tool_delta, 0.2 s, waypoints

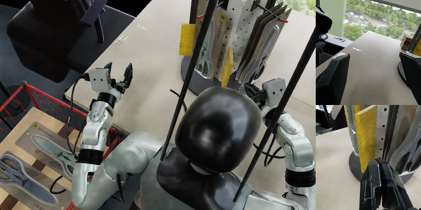R 237 700 479, -42 18 89, 91 2 42, 0. L -107 716 561, 25 -4 97, 93 -26 -25, 58. Camera 870, 0 86 52, 100 0 0

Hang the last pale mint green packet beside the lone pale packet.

R500500500500500500500 L497426463538485496501
